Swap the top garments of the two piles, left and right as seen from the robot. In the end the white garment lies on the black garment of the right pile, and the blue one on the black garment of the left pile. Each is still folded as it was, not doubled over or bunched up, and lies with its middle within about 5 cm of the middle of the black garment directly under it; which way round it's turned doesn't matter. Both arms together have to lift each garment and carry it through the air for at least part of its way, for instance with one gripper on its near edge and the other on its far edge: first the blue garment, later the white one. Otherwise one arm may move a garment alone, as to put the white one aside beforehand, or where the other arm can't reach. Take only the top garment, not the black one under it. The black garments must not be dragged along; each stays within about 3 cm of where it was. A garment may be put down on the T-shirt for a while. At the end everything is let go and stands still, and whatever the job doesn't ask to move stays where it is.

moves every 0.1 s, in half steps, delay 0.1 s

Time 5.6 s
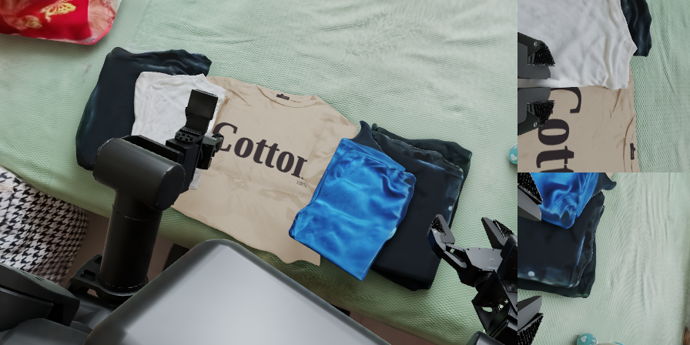C578 R607695272509560579600496492083e554645154 L475709319509586550595507470009e438656222

L592530453493504485492
L595534454493504485492
L594536452494504487492
L594536452494504487492
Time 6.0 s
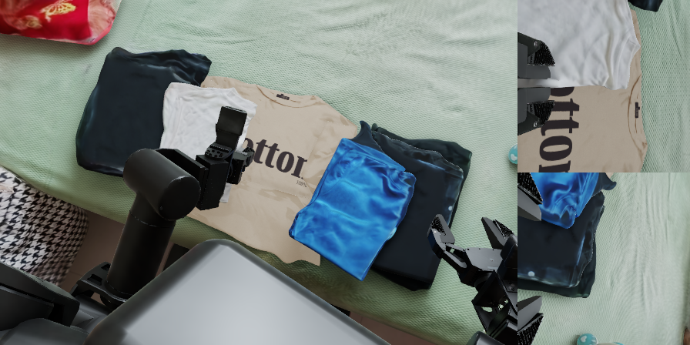C578 R607695272509560579600496492083e554645154 L491714312517587547595498469009e438656219

L592536453494504487492
L581540458495504489492
L568542464496502493492
L552542473e495502516
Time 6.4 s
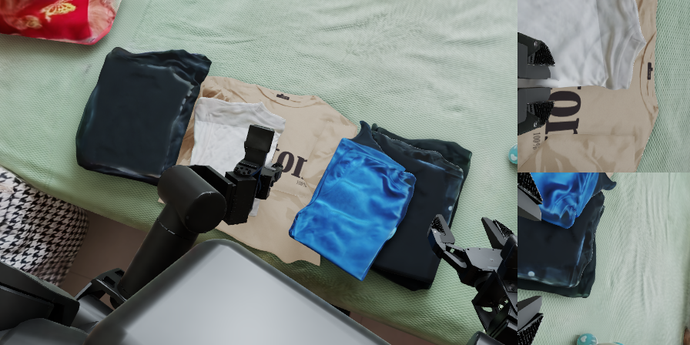C578 R607695272509560579600496492083e554645154 L508722305525586544594490468009e439655219

L543540478e492502521
L527532487
L520520490
L511510495500502500527
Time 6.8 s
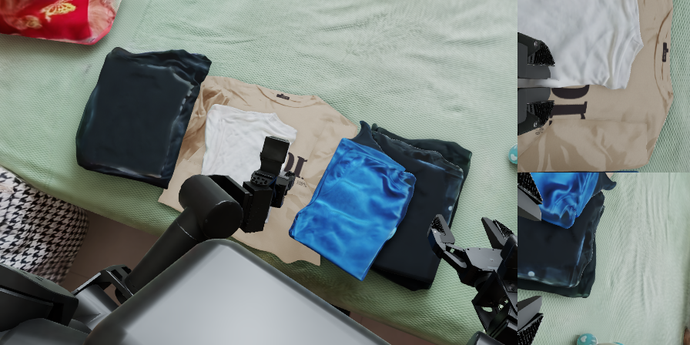C578 R607695272509560579600496492083e554645154 L515729302525586544594489468009e439656222

L507502496500502500527e491500511
L503500497500502500522e488500510
L499502498500502500509
L501502497
